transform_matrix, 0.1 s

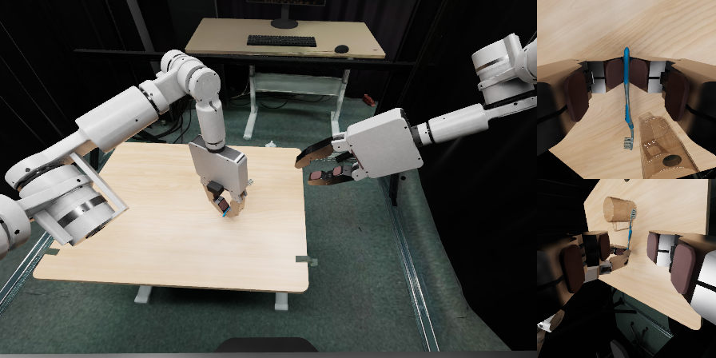R 570 -115 203, 22 76 -61, -18 -58 -79, 61. L 547 125 32, 1 1 -100, 53 85 1, 15. Base. Camera 63 -2 732, 67 -1 -74, -1 -100 1
right matrix: 0.958 -0.180 0.225 0.570 -0.288 -0.585 0.758 -0.115 -0.005 -0.791 -0.612 0.203; gripper: 0.061
left matrix: -0.847 0.531 0.005 0.547 0.531 0.847 0.007 0.125 -0.001 0.009 -1.000 0.032; gripper: 0.015
base: 0.000 0.000 0.000

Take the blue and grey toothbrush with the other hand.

right matrix: 0.957 -0.181 0.225 0.570 -0.288 -0.584 0.759 -0.115 -0.006 -0.791 -0.612 0.203
left matrix: -0.848 0.531 0.006 0.547 0.531 0.848 0.007 0.126 -0.002 0.009 -1.000 0.032; gripper: 0.014
base: -0.004 0.003 0.000
